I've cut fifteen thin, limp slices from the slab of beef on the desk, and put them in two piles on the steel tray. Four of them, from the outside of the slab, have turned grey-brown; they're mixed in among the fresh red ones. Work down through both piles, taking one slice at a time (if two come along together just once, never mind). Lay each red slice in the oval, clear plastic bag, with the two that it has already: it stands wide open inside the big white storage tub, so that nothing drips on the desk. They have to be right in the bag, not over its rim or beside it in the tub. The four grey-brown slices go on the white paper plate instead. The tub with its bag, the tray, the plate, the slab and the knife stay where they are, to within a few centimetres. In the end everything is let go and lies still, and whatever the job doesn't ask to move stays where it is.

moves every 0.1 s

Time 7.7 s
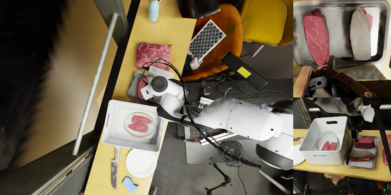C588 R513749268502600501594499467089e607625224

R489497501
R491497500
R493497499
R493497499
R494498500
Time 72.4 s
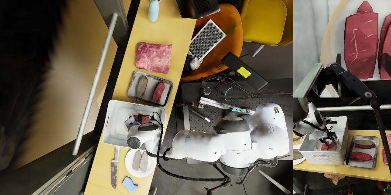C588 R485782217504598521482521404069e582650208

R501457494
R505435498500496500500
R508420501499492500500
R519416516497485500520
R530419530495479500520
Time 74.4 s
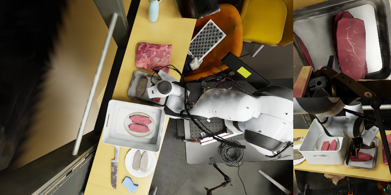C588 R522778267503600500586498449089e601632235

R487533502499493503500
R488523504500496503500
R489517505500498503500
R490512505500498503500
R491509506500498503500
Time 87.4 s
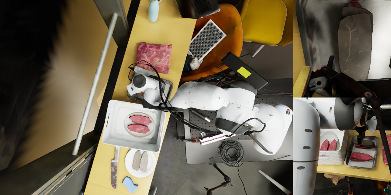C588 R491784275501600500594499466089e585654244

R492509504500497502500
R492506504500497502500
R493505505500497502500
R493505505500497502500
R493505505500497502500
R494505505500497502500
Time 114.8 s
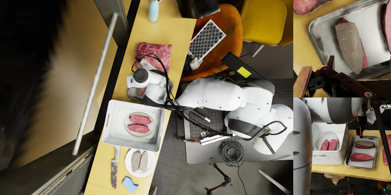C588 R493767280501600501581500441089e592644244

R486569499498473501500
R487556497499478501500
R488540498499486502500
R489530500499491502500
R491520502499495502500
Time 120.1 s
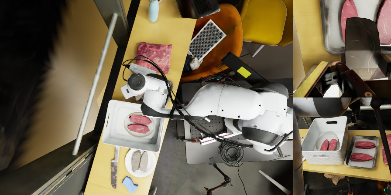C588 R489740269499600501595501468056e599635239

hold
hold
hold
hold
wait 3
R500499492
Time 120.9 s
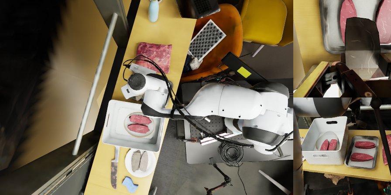C588 R489740269500600500594501467056e599635239

R500498483500499500490
R501496465
R502494451500498500490
R503491434
R504489422501498500490
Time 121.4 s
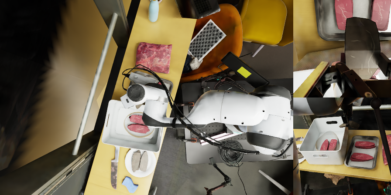C588 R489739254500600499595499469056e601632235

R505489416501498500490
R506489414501497501490
R506489416502497501490
R505490418502498501490
R504491420502498501490
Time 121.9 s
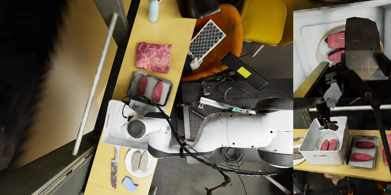C588 R490735219501600498596499472056e603628225

R503492420502498501490
R502492421502497501490
R501493421502497501490
R500493422503497501490
R498493422503497501490
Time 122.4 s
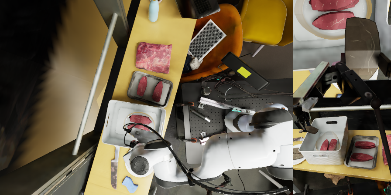C588 R493732186501600498597499475056e603627216

R495494421503497501490
R492496420503497501490
R489502419502497501490
R486507417502497501490
R485523421502498501490
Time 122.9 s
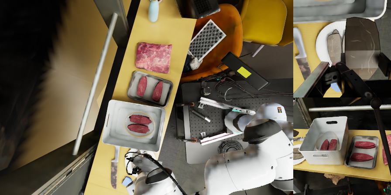C588 R497729154500600499598499479056e600630207

R484537424502498501490
R483559441
R482577456501498501490
R479589476
R477596491
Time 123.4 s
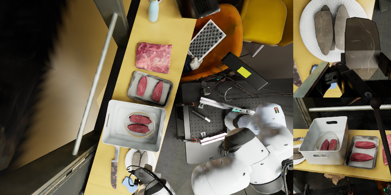C588 R498750135502600499598498481056e590641199

R478590501
R480581504502499503490
R482567505502499503490
R483557504502499504490
R483546503502499504490
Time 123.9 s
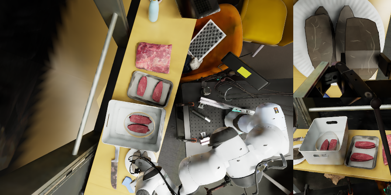C588 R496776138503600498598496481056e582653198

R484540503502499504490
R484533502502499504490
R485528501502499504490
R485523500502499504490
R486519500502498504490
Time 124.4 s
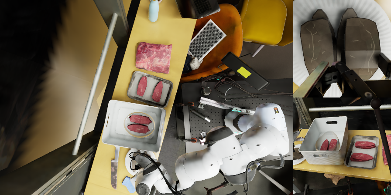C588 R496784139503600498598496480056e580658198

R486515499503498504490
R486513500503498504490
R486512500503498504490
R487511500503498504490
R487511500503498504490
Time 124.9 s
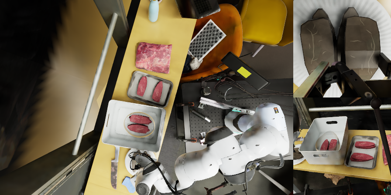C588 R495785139503600498598497481056e579659197

R487511500503498504490
R489510499502499503490
R492508498
R495505499
R497501500
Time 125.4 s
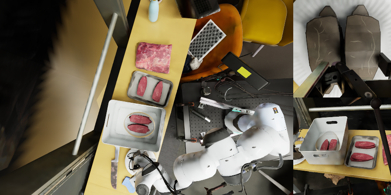C588 R492788139500600500598500482056e579662195

hold
R501497501
R502497501
R503498501
R503498501
R503498501
R503498501
R503498501
R503498501
R503498501500500500514
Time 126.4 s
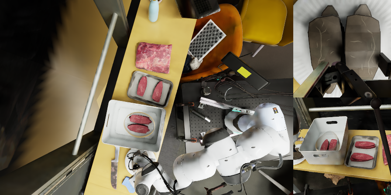C588 R492788139500600500598500482056e578662195

R503498501500500500512
R503492501500500500512
R503487501500500500505
R504470502500500500521
R504456502500500499521
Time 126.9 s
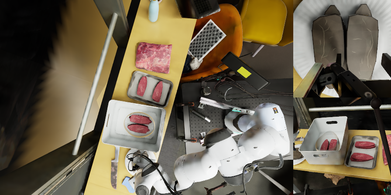C588 R491784139498600500598502482073e580659196

R507435507500500498521
R509419512500500498512
R513412524
R517412535499500497500
R523427554499500497500
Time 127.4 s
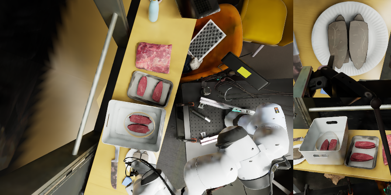C588 R490755145497600501598503480089e588644201

R526441568499500497500
R529462581499500497500
R531476587498500497500
R532488589498500497500
R530494587498500498500
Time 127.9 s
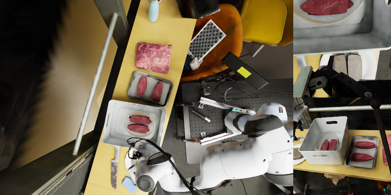C588 R497741176500600502597501476089e602629212

R527498585497500499500
R525498584497501500500
R523498584497501501500
R521497584497501502500
R520496583497501502500
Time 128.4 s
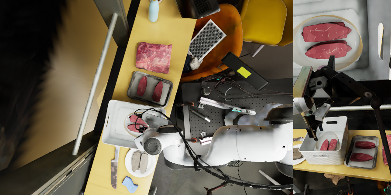C588 R506742211501600502596499472089e612622220

R519496582497501502500
R518498582497501502500
R516500582497501502500
R515508580497500502500
R513516579497500502500
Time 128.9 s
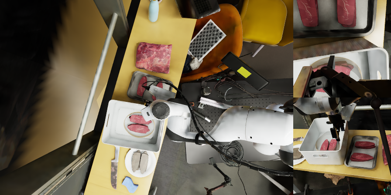C588 R515743246502600502594499467089e617620226

R510535569497500502500
R506552561497500502500
R500573543497500502500
R495588531497499501500
R491589518498499501500
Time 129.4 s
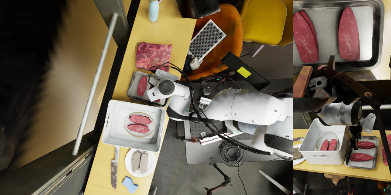C588 R521762266501600501593500463089e611625234

R489584512
R487570508499497501500
R485558507500497501500
R484543507
R484534507
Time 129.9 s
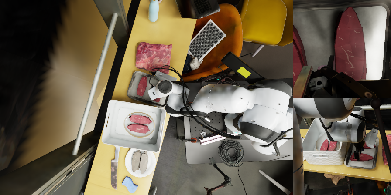C588 R522785267501600499593499464089e599636241

R484524506
R485518506
R485512505
R486509505
R487507505
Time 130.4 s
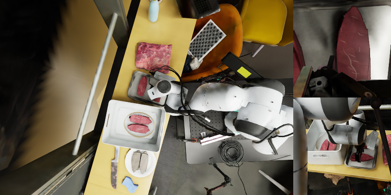C588 R522788268501600499593499464089e597638243

R488507505
R488507505
R489507503
R492506502
R496504501
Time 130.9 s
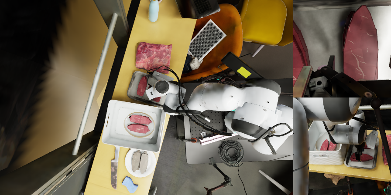C588 R519790268500600500594500465089e595640243

R499501501
hold
R501498501
R502497500
R502498499
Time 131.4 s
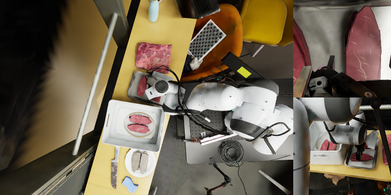C588 R518791269500600500594500465089e594641243

R502498499
R502498499
R502498499
R502498499
R502498499
R502498499499501500460
R502497499499501500460
R502497499499501500460
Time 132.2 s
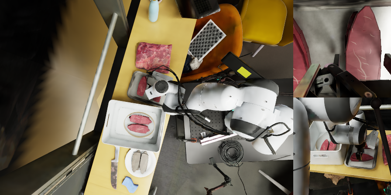C588 R518791269500600500594500466069e595641243

R502498499499501500461
R502498499499501500471
R501499499499501500479
R501499498499501500479
R501499498499500500479
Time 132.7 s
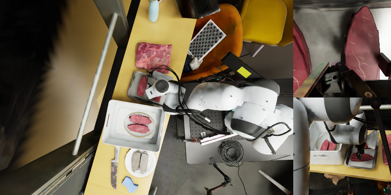C588 R518790269500600500594500465056e595641243

R501493497
R500487498
R500472498500505500490
R501459499500509500490
R501440499500517499490
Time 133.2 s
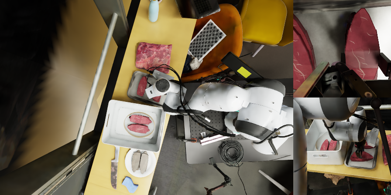C588 R518783269499600500592501461056e599637242

R502426497500524499490
R502417495500530499490
R502413493501533499490
R499415487501536499490
R496418482501537499490
